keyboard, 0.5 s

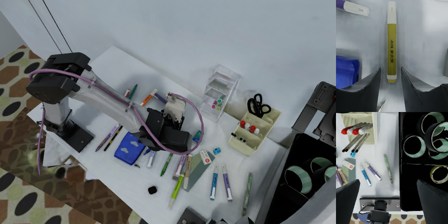R 319 399 161, 29 87 40, 82 -1 -57, 87. L 17 691 320, 34 63 70, 91 -2 -42, 30. Camera 717, 0 87 49, 100 0 0

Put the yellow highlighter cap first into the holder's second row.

L> a2 f6 j1
